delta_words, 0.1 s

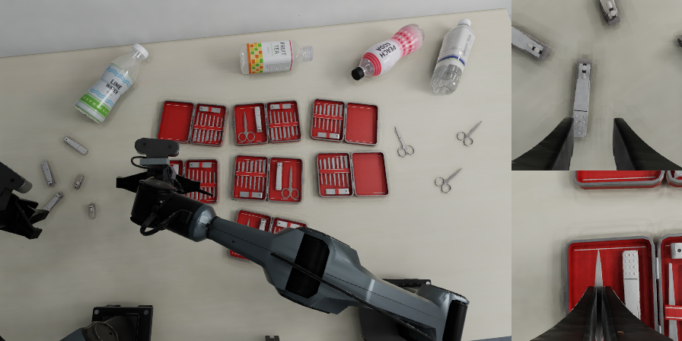R -223 653 146, -25 88 39, 96 28 0, 5. L -502 654 70, 11 98 15, 84 -1 -54, 28. Camera 702, -1 97 24, 100 1 0

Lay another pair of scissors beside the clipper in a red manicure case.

R left 5 up 3 near 4 ccw 1 tipleft 1 close 5 L left 9 down 1 near 1 tipright 1 open 1
